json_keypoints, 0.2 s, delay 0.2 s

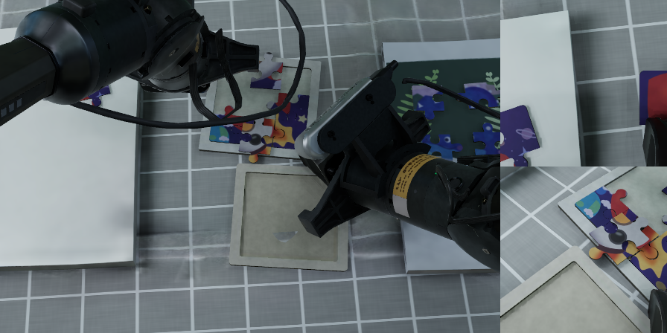R 319 -28 16, 54 55 -64, 71 -70 -1, 0. L 391 92 55, 40 -3 -92, -4 -100 1, 8. Camera -25 19 711, 43 2 -90, 1 -100 -2
{"right": {"points": [254.2, -94.6, 93.0, 311.5, -21.4, 16.4, 325.7, -35.4, 16.3]}, "left": {"points": [343.7, 95.4, 165.4, 390.6, 78.0, 55.4, 391.8, 105.6, 55.0]}}

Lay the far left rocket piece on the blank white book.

{"right": {"points": [254.3, -94.4, 92.8, 311.6, -21.2, 16.2, 325.8, -35.2, 16.1]}, "left": {"points": [337.8, 150.4, 170.0, 385.8, 137.6, 60.2, 386.0, 159.7, 59.9]}}
